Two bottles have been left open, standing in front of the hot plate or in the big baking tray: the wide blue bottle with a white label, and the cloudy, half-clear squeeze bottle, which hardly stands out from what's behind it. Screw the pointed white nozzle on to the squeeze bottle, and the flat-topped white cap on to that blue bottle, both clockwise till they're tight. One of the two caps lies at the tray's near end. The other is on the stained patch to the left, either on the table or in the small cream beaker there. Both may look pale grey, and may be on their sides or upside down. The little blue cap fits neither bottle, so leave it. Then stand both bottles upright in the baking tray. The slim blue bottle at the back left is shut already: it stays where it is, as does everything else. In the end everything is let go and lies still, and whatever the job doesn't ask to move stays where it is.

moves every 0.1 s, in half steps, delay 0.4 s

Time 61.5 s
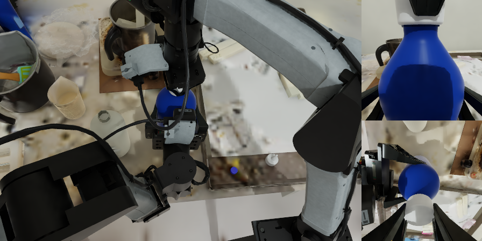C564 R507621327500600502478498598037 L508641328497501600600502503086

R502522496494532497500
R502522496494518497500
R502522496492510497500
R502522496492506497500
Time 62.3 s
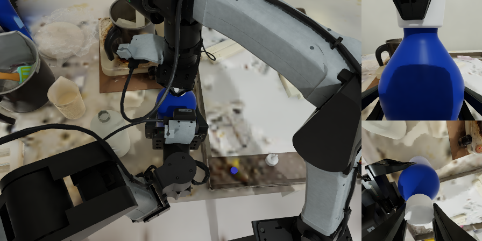C564 R507621327500600503519497598037 L508641328497501600600503503086

R502522496494502497500
R502522496494502497500
R502522496494502497500
R502522496492502497500
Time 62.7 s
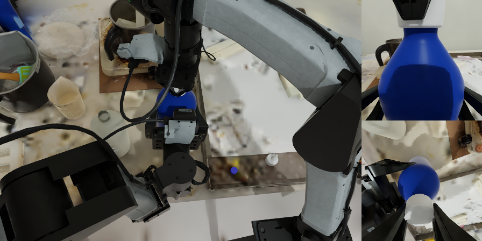C564 R507621327500600503520497598037 L508641328497501600600503503086

R502522496492502497500
R502520496494502497500
R502520496494522497500
R502520496492542497500
R502522496492558497500
R502522496492566499500
R503520494492570499500
R503522494492572499500
R501516494492566499500
R501510494492558499500
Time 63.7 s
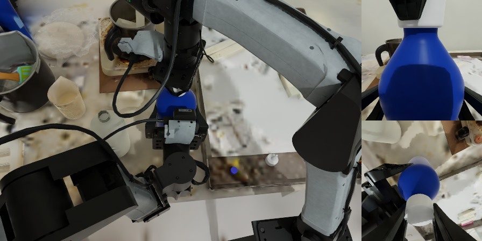C564 R507621328500600503536497593037 L508641328497501600600503503086

R501506494492548499500
R500506496494566499500
R501506494494586499500
R500506496494602501500
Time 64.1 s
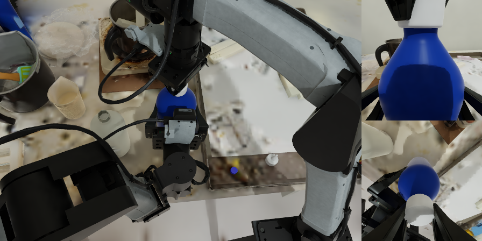C564 R507621328501600503563498578037 L508641328497501600600503503086

R498506496496612502500
R498506496496618502500
R498506496496622504500
R496502496496602504500
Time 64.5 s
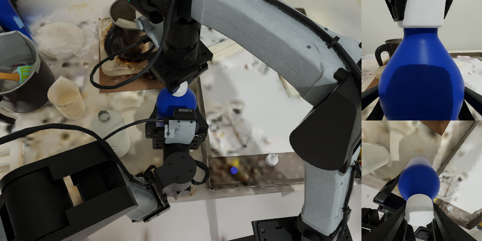C564 R507621328502600502584498555037 L508641328498501600600502502086

R495498493495584506500 L494502497
R491496491495570506500 L490502497498494500500
R489492493495564506500 L488502497498492500500
R487492493495560508500 L488502497500492500500
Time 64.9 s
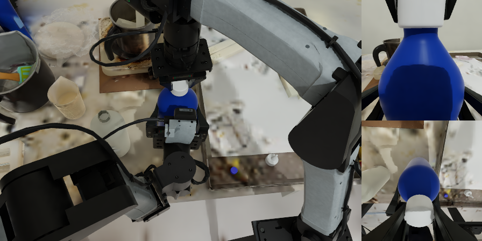C564 R508621328503600502599496513037 L509641328500501600600502500086

R487492493497558508500 L488502497500492502500
R487492491497548510500 L488502497498492502500
R485492490497538510500 L486502497500492502500
R485494490497526510500 L488502497500492502500
